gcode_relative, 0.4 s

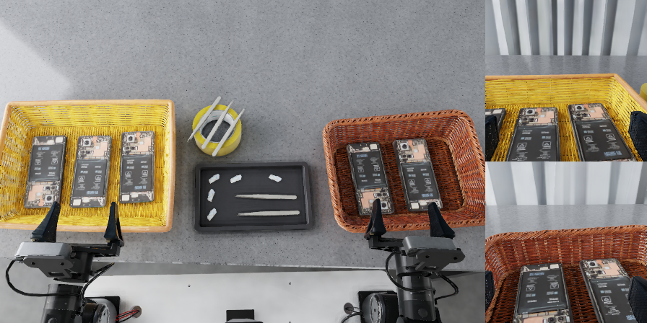R 182 -313 115, 99 -7 -10, -8 -100 -5, 100. L 187 280 131, 100 -5 -7, -5 -100 2, 100. Camera -1 4 861, 35 -2 -94, -2 -100 1

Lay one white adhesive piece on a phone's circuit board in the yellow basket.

T1 G91 G1 X0.0 Y0.0 Z0.0 A0.0 B0.0 C0.0 S43.3
T2 G91 G1 X18.0 Y-3.9 Z-0.7 A0.8 B11.5 C-0.6 S43.2
